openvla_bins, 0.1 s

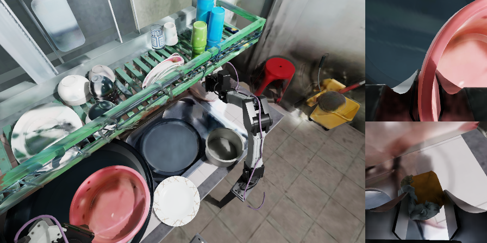R 164 -236 1153, -33 -53 78, 94 -27 21, 48. L -321 347 587, -48 -13 87, 59 -78 21, 19. Camera 966, 0 -54 -84

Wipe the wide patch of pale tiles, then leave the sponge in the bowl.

128 129 130 128 128 128 13 128 128 128 128 128 128 0
